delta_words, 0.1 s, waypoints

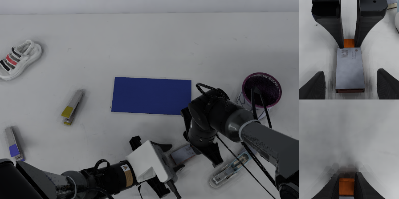R 112 851 293, 0 100 0, 47 0 -88, 12. L 51 842 259, 77 48 41, 47 -1 -88, 48. Camera 868, 0 90 44, 100 0 0

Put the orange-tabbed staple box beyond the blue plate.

R right 0 tipaway 0 close 4 L right 17 down 11 away 12 tipaway 2 close 1
